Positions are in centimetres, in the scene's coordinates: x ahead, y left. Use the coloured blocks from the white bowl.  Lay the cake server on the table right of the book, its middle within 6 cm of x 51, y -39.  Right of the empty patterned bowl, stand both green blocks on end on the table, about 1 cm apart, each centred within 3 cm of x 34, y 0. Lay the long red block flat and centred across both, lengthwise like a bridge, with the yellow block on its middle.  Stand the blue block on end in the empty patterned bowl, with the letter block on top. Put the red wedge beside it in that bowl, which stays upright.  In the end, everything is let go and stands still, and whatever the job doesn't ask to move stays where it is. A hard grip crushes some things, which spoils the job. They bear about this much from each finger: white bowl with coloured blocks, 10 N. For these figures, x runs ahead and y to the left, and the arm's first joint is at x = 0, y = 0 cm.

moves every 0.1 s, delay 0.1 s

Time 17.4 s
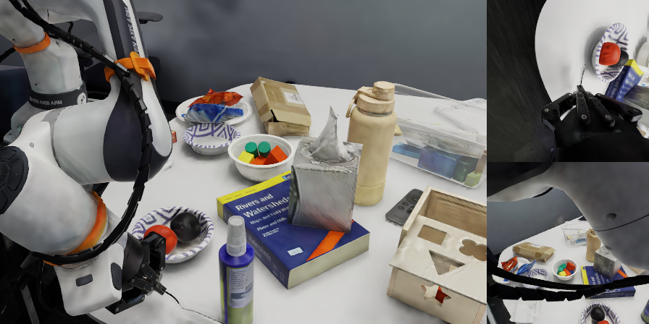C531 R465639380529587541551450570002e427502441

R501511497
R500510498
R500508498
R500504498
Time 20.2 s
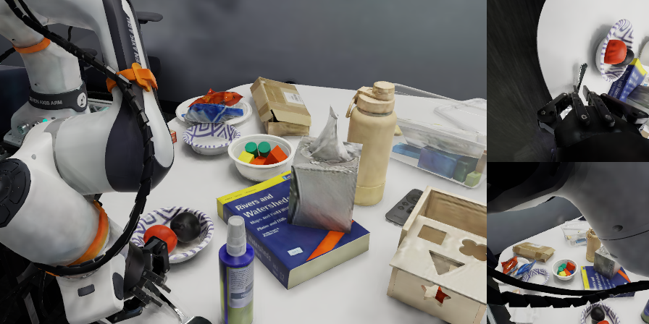C531 R466641379529587541551450570021e428504440

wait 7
R495487496
R491474491
R497461498499499503509
R504452506498498505509
R518449523497497508520
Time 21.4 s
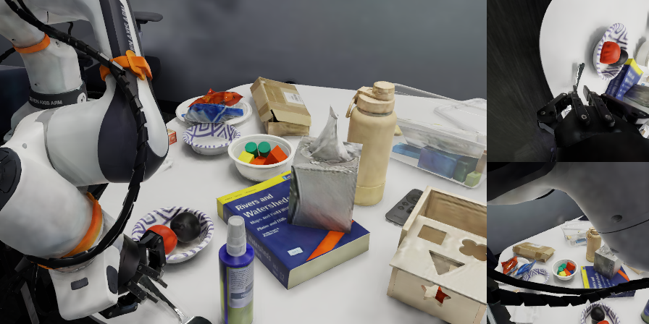C531 R465636378528587541551450570026e427501442

R528449539496497511513
R529458547495497512523
R525466548495497511514
R519474542494498510512
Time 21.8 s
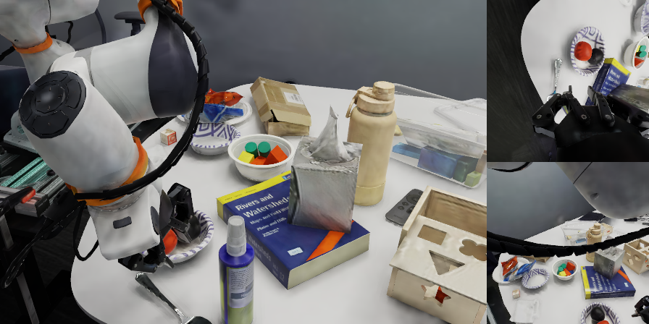C531 R475621387519590540552456574047e427492451

R514481538495499508510
R512484536495500507505
R512487535495500506505
R514489536495500505500
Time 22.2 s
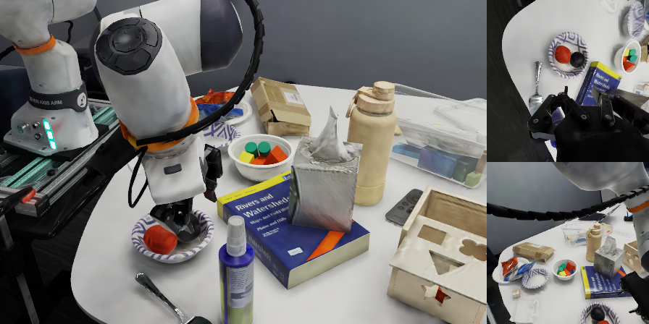C531 R482615400511592538553462576061e427485461

R516491538495500504500
R517492539495500503500
R517494540496500502500
R517495541496501502500
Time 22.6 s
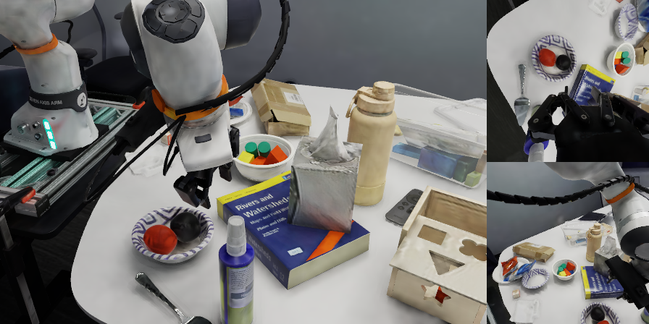C531 R488612412507593537553465577060e426482468

R517496541496501502500
R510497528496501501500
R511497528496501501500
R512498529496501501500
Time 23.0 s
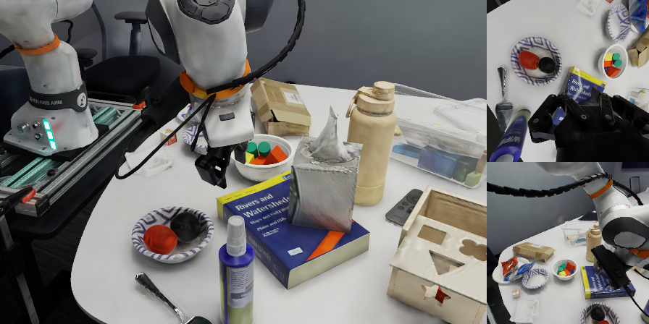C531 R493611424505593536554467578060e425479473

R516499535496501502500
R512499526496500501500
R514500528496500501500
R515500529496501501500
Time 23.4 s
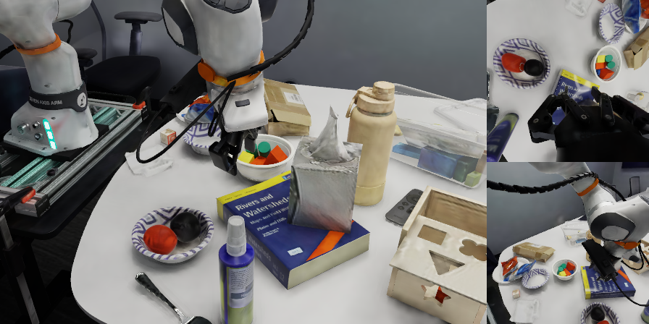C531 R498611434503593536554468578060e425478476

R518500534496501502500
R514500525496501501500
R515501526495500503500
R516502527494499505500
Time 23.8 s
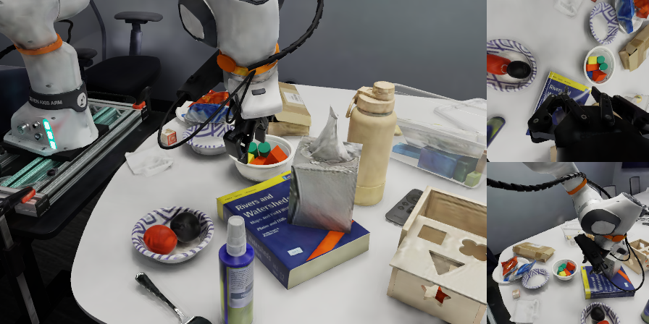C531 R503611445501594535554470579060e426477479

R520502532494499507500
R518502524495499505500
R522503523494498507500
R525505522493498509500
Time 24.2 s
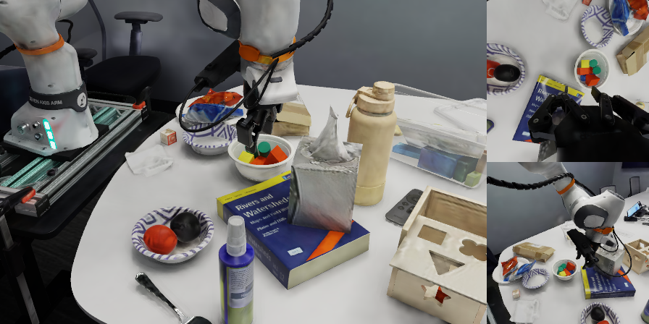C531 R506612455494595532554476581060e427477482

R528507524493497511500
R525508520494498510500
R524510517495498510500
R521510513496498510500
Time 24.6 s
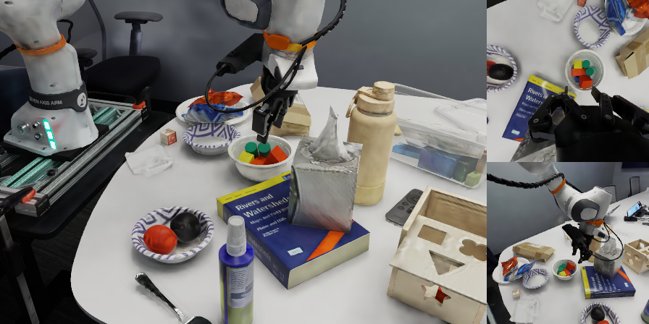C531 R512612464486596525553485584060e431479485

R519509510496498509500
R518508509496499508500
R516507507497499507500
R514506506497499506500
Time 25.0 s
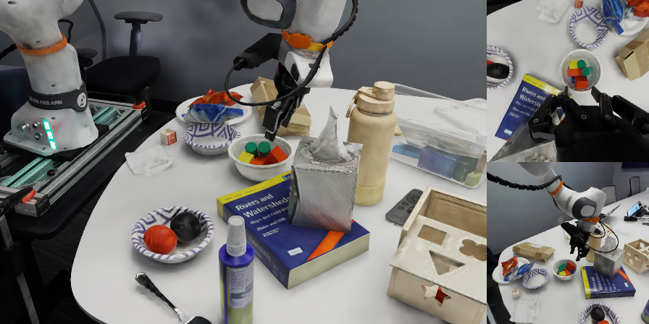C531 R516614468479595522552492585060e436482486

R513505504497499505500
R512505504497499505500
R512505504498499505500
R512505505498499505500
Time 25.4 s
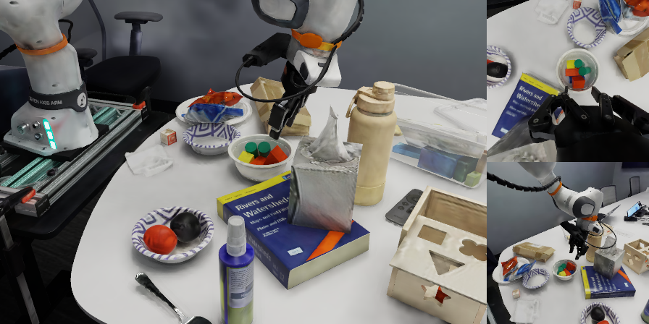C531 R518614471475595521551495586060e439484487

R510505502498500504500
R508505500498500503500
R506504498498500503500
R505504498498500503500
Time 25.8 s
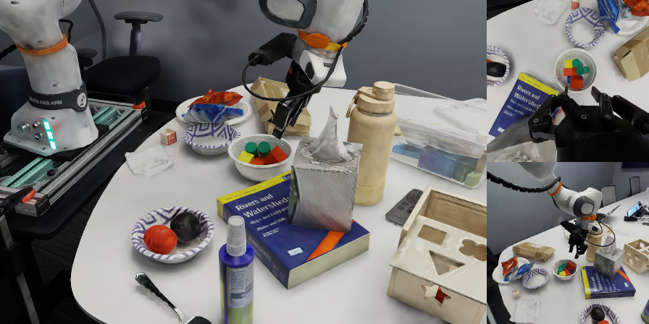C531 R520615472473594520551496586060e441485487

R505503498498500502500
R505503498
R504503499
R503503499
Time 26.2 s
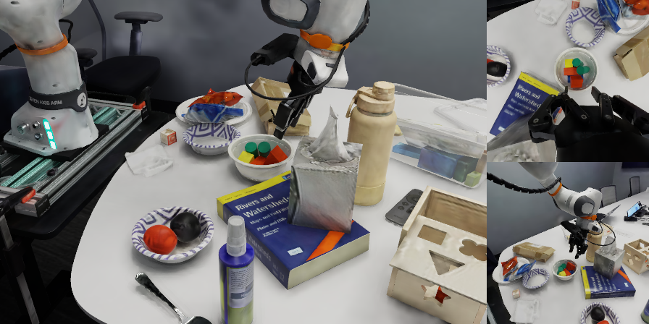C531 R520615472472594519551497586060e442486487

R501502498
R500500498
hold
hold
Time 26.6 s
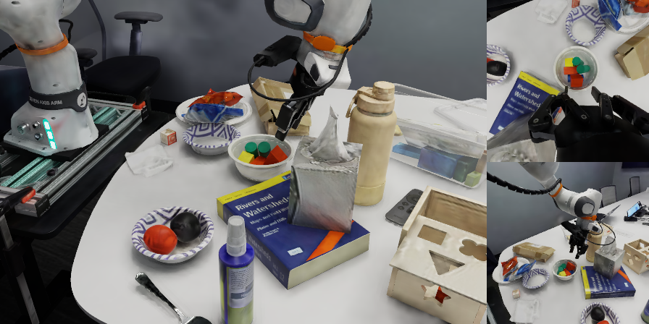C531 R521616472471594518551499586060e443487488

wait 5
R495511504500498500500
R491523507499497501500
R492523507499497501500
R492529508499496500500
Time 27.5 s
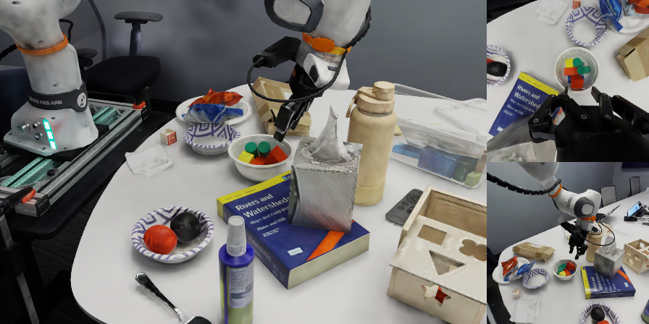C531 R520618473470594518550500587060e444487488

R494530506499497499500
R495530506499497498500
R497523504499497497500
R498520503499497497500
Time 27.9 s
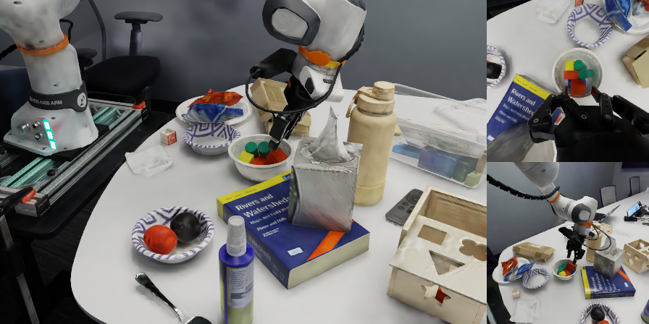C531 R517624475467593516548502588060e446489489

R498518503500498497500
R498517503500498497500
R499516502500498497500
R499516502500498497500
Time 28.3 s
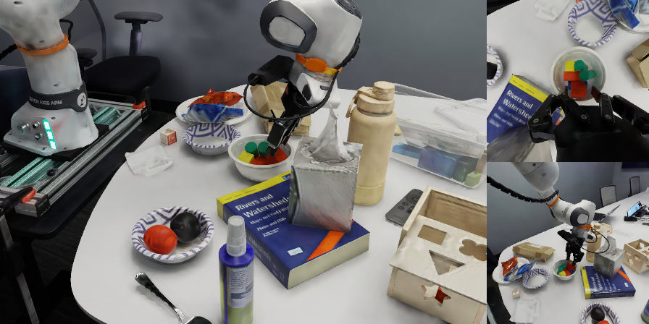C531 R516628475467593515547502588060e447490489

R499515502500498497500
R499516503500498497500
R499514502501498497500
R500512502501499497500
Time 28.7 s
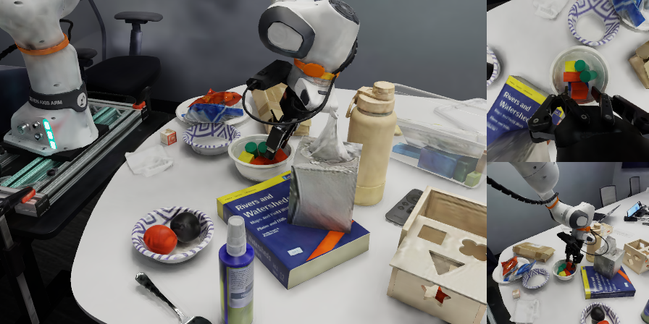C531 R515631476467593515547503588060e448491489

R501509501501499497500
R501507501501499497500
R502507501501499497500
R502507501501499497500
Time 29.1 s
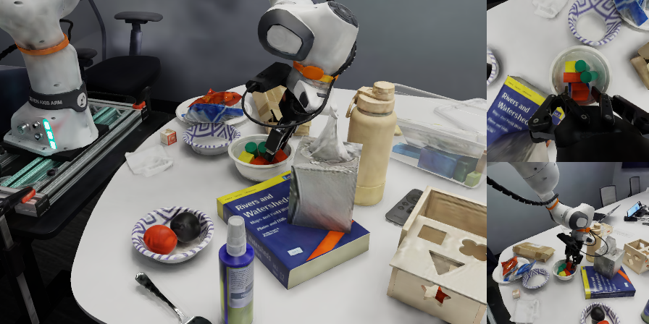C531 R515632476467593515547503588060e448492489

R501506502501499497500
R500504502
hold
hold
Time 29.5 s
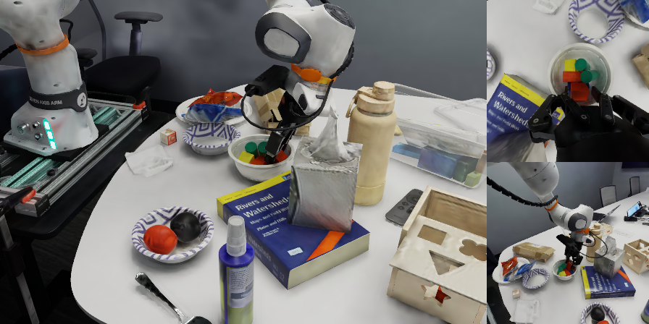C531 R515634476469594514545502589060e449492489

hold
R501498501
R500498501
R500498501
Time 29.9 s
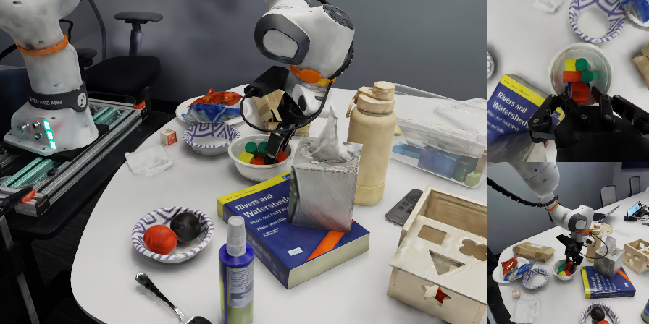C531 R515634476469594515546501589060e449492489

R500498501
hold
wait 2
R500498500500500500460
R500499499500500500460
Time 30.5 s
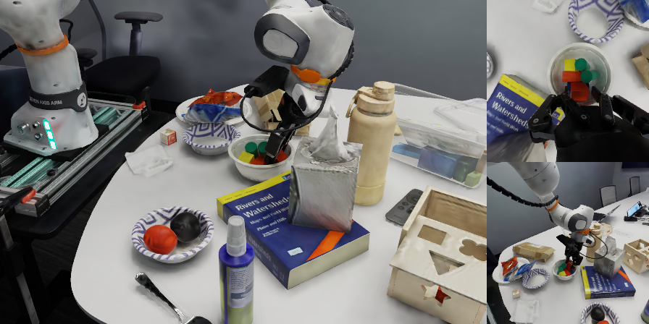C531 R515634476469594515546500589059e448492489

R499499499500500500460
R499500500500500500460
R499500500500500500461
R499500500500500500461
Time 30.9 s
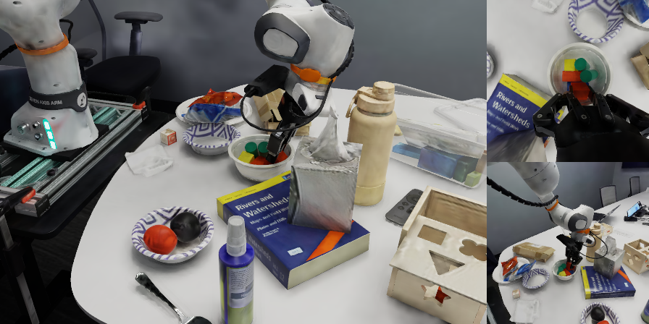C531 R515633476470594515546500589039e448491489

R502487499500500500461
R504474498
R498462496500503501490
R490454494500507502490
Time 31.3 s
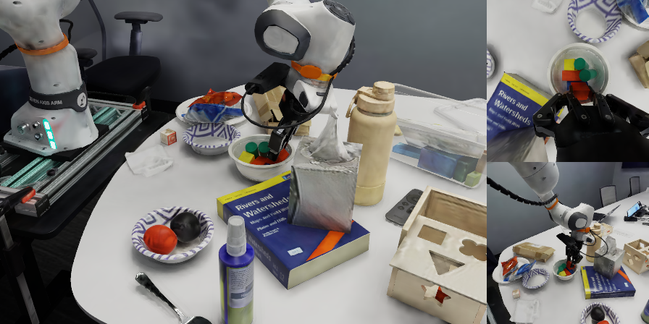C531 R516631476471594515546500589039e447490489

R473451492501514502490
R459452491501520502490
R449462500501523503490
R446471509502525503490
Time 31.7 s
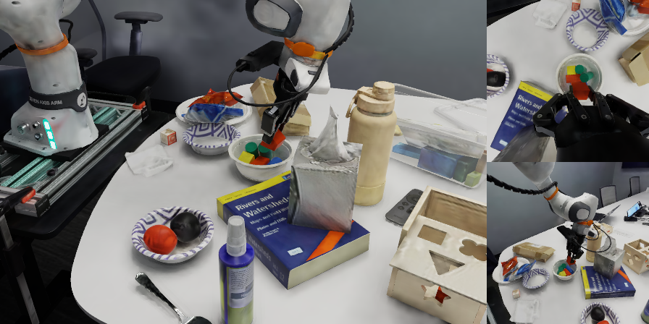C531 R512618473473594520556499583039e438483488

R449485523501522503490
R454497531501519502490
R468502527499514501490
R474509529499512501490
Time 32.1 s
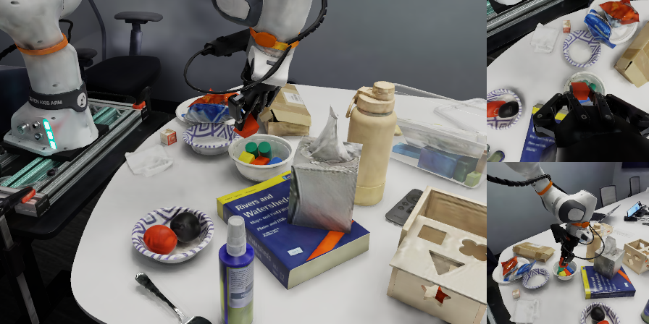C531 R497613478476593528572498570039e426476489

R479513532498512500490
R481515534499512500490
R480517536499512500490
R479517537499512500490
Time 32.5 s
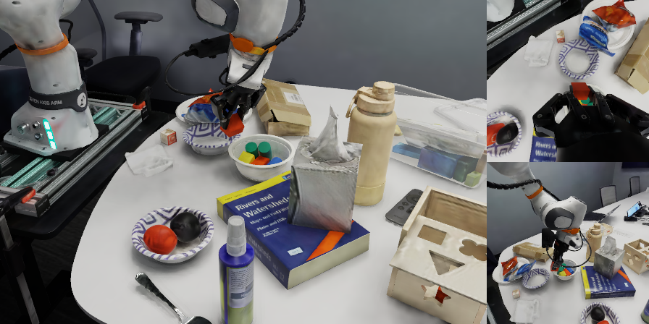C531 R490618487478592531578498562039e422473491

R480516535498511500490
R480516536498512501490
R482515535499511501490
R484513532499511500490
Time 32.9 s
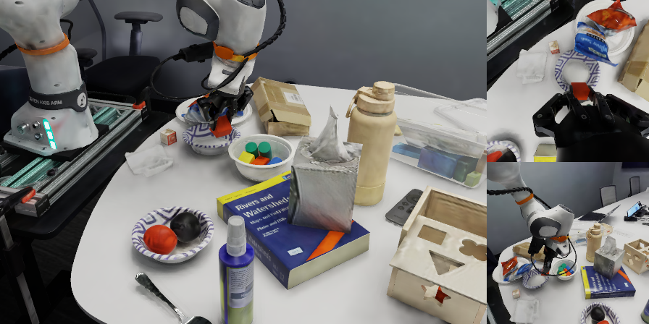C531 R483624498481592534584498554039e420473493

R489510525499509500490
R492509519499507500490
R496508515499506500490
R498508513499505500490
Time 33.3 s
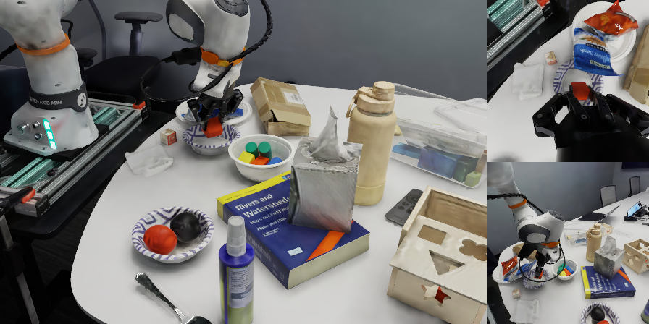C531 R477628505483592535588498548039e420473495

R500508512499504500490
R501508511499503500490
R502508510
R502509509
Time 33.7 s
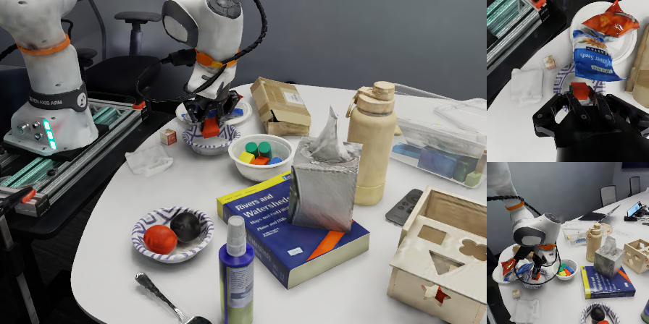C531 R475630508485592536590498544039e420473496

R503510509
R503510508499502500490
R504509507
R505507505
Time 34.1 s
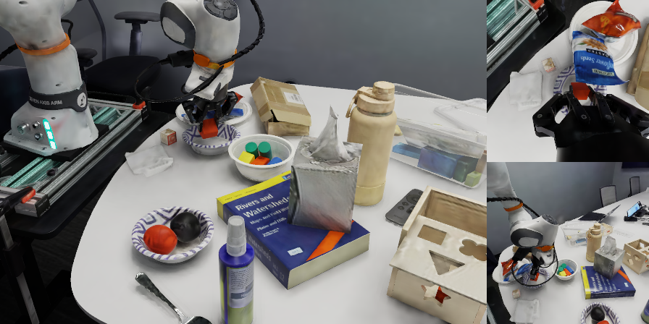C531 R475631510485592535590498543039e421473497

R505505504
R506504503
R506504503
R506504503
R506504503
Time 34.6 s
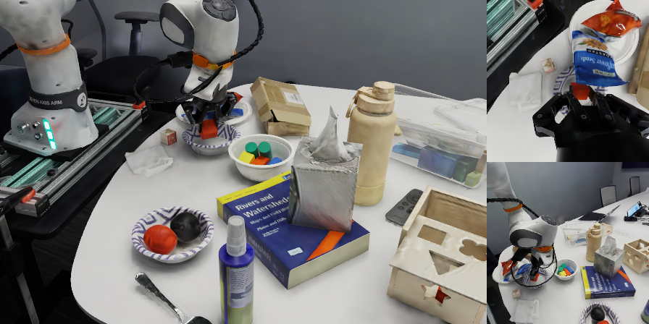C531 R474632510486593535591498542039e421473497

R506503503
R506502502
R505501500
R503500500
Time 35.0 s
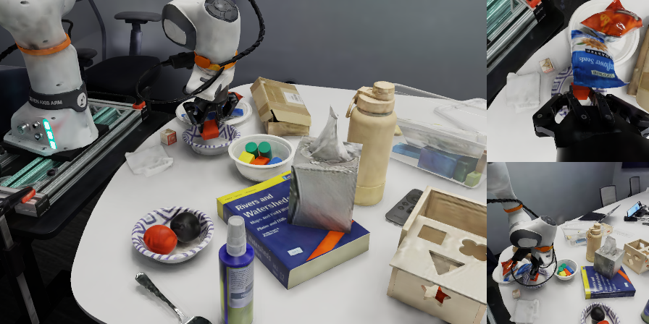C531 R475633511486593535590498543039e422474497

hold
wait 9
R497504503
R496509504
R496511505
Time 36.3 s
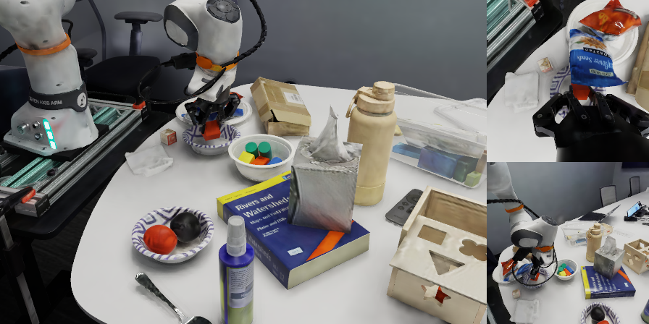C531 R476633511486593535591498542039e423474497

R495514504
R497514503
R498515503
R499513502
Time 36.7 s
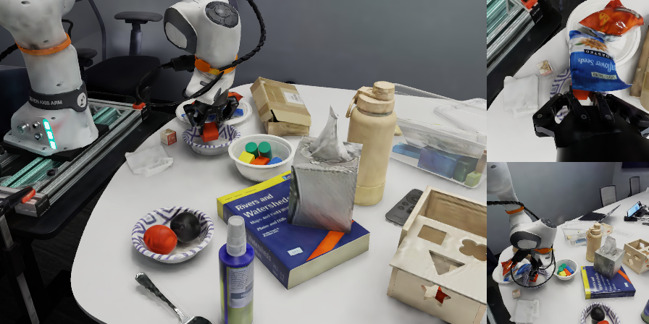C531 R475635513485592536591499541039e425475498

R499513502
R500513502
R501511501
R502509501
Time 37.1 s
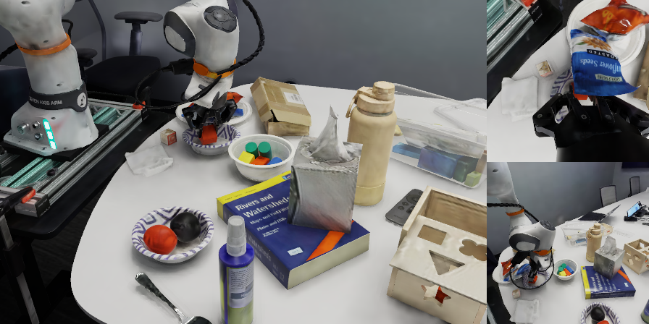C531 R474638513485592536591499540039e427476498

R503506500
R503505500
R503505500
R503505500
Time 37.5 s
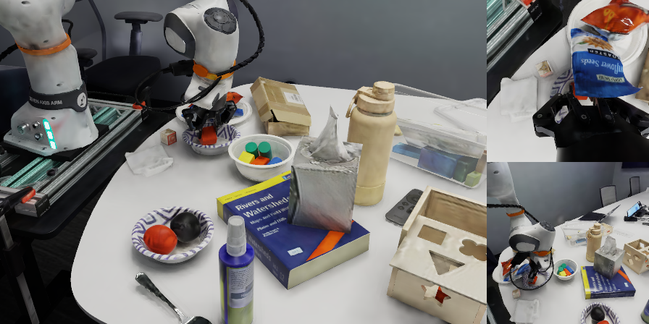C531 R474638514485592536591499541039e428476498

R502504500
R502503499
R501502499
hold
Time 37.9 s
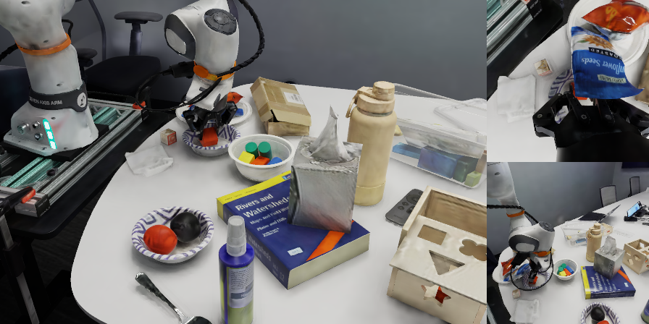C531 R474640514485593535591498542039e429477499

hold
R501500499500500501516
R501500499500500501516
R500500499500500501516
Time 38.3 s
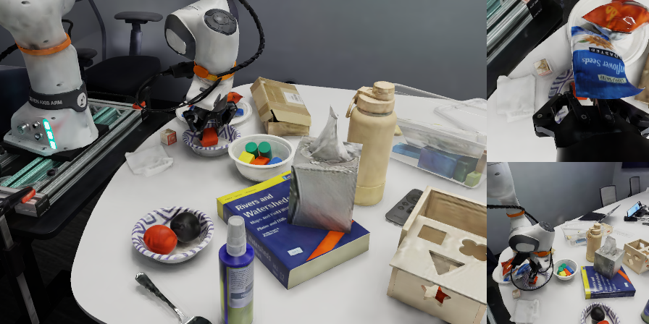C531 R474640514486593535590498543042e430477499

R499500499500500501510
R498499499
R498499500
R498498500
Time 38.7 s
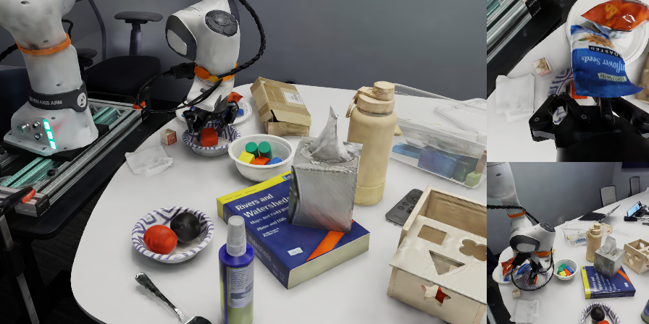C531 R475640513485593535591498542055e430477498

R498498500
R499498501
R499498501
R499498501
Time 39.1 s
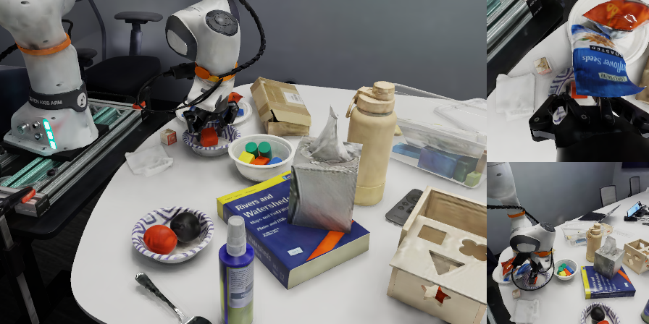C531 R475640513485593535590498543055e430477498

R499498501
R499498501
R499498501
R499498501
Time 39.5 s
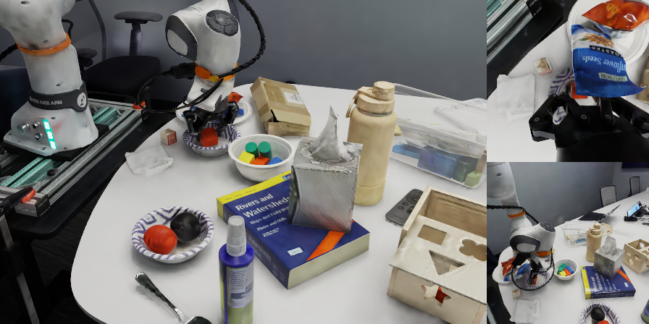C531 R474640513485593535590499543055e430477498

R500498501
R500498501
R500498500
hold
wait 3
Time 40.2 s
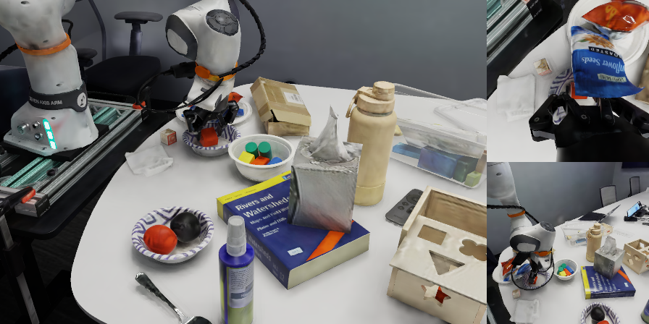C531 R475640514485592535590499543055e430477498

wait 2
R501486494
R504471488
R513461474501496497500
R521456464502492494500
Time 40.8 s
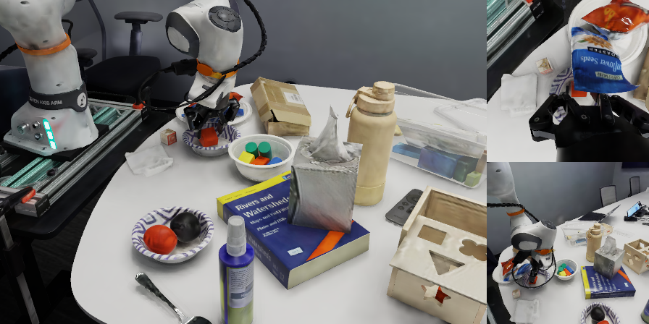C531 R475636512484592535590500544055e427476497

R525461460503489492500
R528469461504486491500
R529477463504484491500
R522488474503487494500
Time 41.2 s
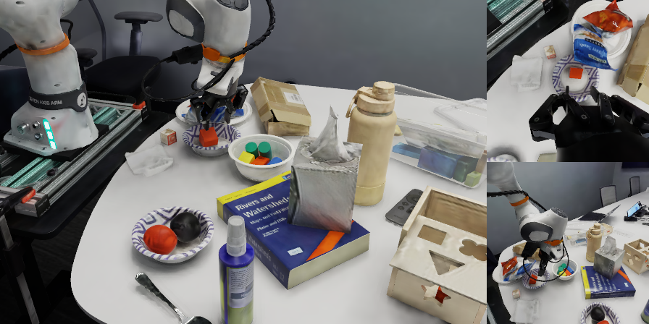C531 R482624500487593535585492552055e418472494

R524491475503485493500
R527491474504481491500
R529492473505477489500
R530494472505475488500
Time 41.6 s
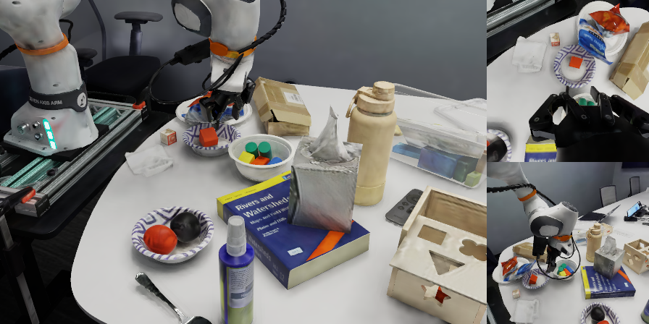C531 R488619492489593536576484564055e417472492

R528498475505474488500
R527502479505474488500
R526504483505473487500
R525506486505473487500
